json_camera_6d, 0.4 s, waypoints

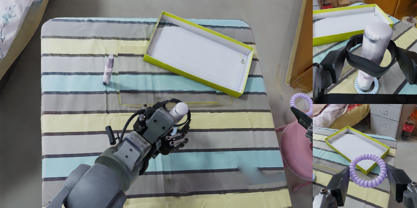R 318 4 764, -48 -58 66, 88 -36 32, 53. L 46 19 793, 50 -44 75, 76 63 -13, 65. Camera 850, 19 -34 -92
{"right": {"position": [0.318, 0.004, 0.764], "rotation": [-0.052, -0.732, -0.680, 0.875, -0.362, 0.322], "gripper": 0.053}, "left": {"position": [0.046, 0.019, 0.793], "rotation": [0.418, -0.634, -0.650, 0.762, 0.635, -0.130], "gripper": 0.065}}

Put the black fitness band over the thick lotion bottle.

{"right": {"position": [0.317, 0.004, 0.763], "rotation": [-0.053, -0.732, -0.679, 0.876, -0.361, 0.320], "gripper": 0.042}, "left": {"position": [0.032, 0.042, 0.855], "rotation": [0.423, -0.636, -0.645, 0.761, 0.636, -0.129], "gripper": 0.054}}
